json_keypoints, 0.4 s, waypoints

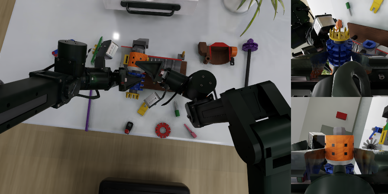R 441 45 210, 36 93 4, 25 -5 -97, 53. L 397 64 204, 24 -80 -56, 25 60 -76, 56. Camera 207 12 773, 24 2 -97, 7 -100 0
{"right": {"points": [397.8, -67.4, 205.1, 431.7, 46.6, 245.1, 449.8, 42.6, 174.5]}, "left": {"points": [367.8, 160.0, 270.3, 406.0, 87.2, 175.0, 387.2, 41.6, 232.3]}}

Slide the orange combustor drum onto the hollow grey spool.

{"right": {"points": [388.6, -64.3, 203.4, 423.3, 50.1, 222.5, 431.0, 48.5, 191.5]}, "left": {"points": [369.1, 161.6, 269.5, 402.3, 76.4, 189.8, 393.8, 55.4, 216.2]}}
